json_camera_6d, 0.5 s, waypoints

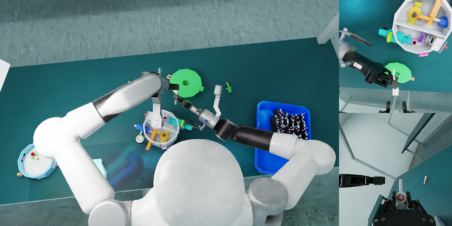R 34 -72 1139, -80 -57 21, 29 -5 96, 24. L 11 -109 1087, 29 -5 96, -96 -8 28, 27. Camera 1260, -1 -36 -93
{"right": {"position": [0.034, -0.072, 1.139], "rotation": [0.532, -0.822, -0.202, 0.288, -0.048, 0.956], "gripper": 0.024}, "left": {"position": [0.011, -0.109, 1.087], "rotation": [-0.063, 0.995, 0.073, -0.955, -0.081, 0.285], "gripper": 0.027}}

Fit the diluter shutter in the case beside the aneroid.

{"right": {"position": [0.034, -0.072, 1.139], "rotation": [0.532, -0.823, -0.201, 0.289, -0.047, 0.956], "gripper": 0.000}, "left": {"position": [0.026, -0.110, 1.134], "rotation": [-0.066, 0.994, 0.082, -0.957, -0.087, 0.277], "gripper": 0.028}}
